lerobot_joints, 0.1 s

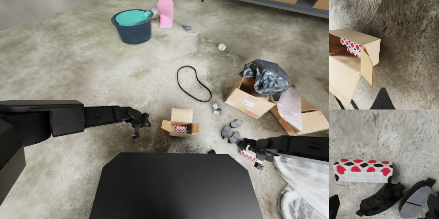R joints -39 57 109 -71 53 19 -10, 350 -456 82, 7 -1 -100, 45 89 2, 98. L joints 48 -37 -100 75 -61 -7 29, 474 135 156, -2 -58 -82, 1 82 -58, 0. Torso joints 323. Base. Camera 216 27 773, 51 3 -86, 2 -100 -2
{"right_j1.pos": -39.0, "right_j2.pos": 57.2, "right_j3.pos": 108.8, "right_j4.pos": -70.9, "right_j5.pos": 52.7, "right_j6.pos": 19.1, "right_j7.pos": -9.6, "right_grip.pos": 98, "left_j1.pos": 47.9, "left_j2.pos": -37.2, "left_j3.pos": -99.6, "left_j4.pos": 74.9, "left_j5.pos": -60.8, "left_j6.pos": -6.5, "left_j7.pos": 29.5, "left_grip.pos": 0, "t1.pos": 323.1, "forward.pos": 0.0, "left.pos": 0.0, "turn_left.pos": 0.0}

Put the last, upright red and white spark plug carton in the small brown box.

{"right_j1.pos": -35.8, "right_j2.pos": 56.9, "right_j3.pos": 108.7, "right_j4.pos": -64.9, "right_j5.pos": 52.2, "right_j6.pos": 15.9, "right_j7.pos": -9.6, "right_grip.pos": 100, "left_j1.pos": 47.9, "left_j2.pos": -37.2, "left_j3.pos": -99.6, "left_j4.pos": 74.9, "left_j5.pos": -60.8, "left_j6.pos": -6.5, "left_j7.pos": 29.5, "left_grip.pos": 0, "t1.pos": 323.1, "forward.pos": 0.0, "left.pos": 0.0, "turn_left.pos": 0.0}
